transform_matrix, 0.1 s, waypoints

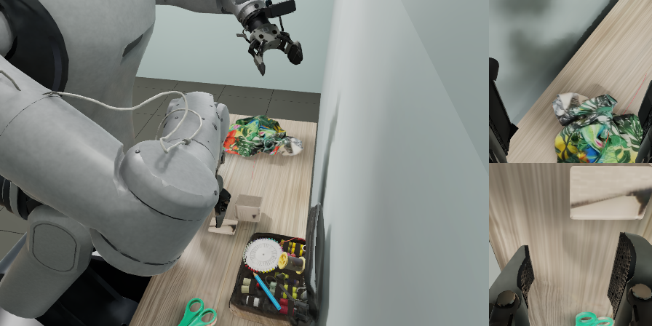R 200 24 48, 0 0 -100, 100 5 0, 57. L 309 369 262, 58 -61 -55, -77 -63 -11, 94. Camera 399 -528 646, -16 78 -61, 98 20 0
right matrix: -0.050 0.999 0.001 0.200 0.999 0.050 0.001 0.024 0.001 0.001 -1.000 0.048; gripper: 0.057
left matrix: 0.274 -0.769 0.578 0.309 -0.485 -0.630 -0.607 0.369 0.830 -0.114 -0.546 0.262; gripper: 0.094

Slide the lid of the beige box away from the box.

right matrix: -0.048 0.999 -0.001 0.205 0.999 0.048 0.000 0.026 0.000 -0.001 -1.000 0.044; gripper: 0.065
left matrix: 0.274 -0.770 0.576 0.307 -0.486 -0.628 -0.608 0.363 0.830 -0.114 -0.546 0.257; gripper: 0.093
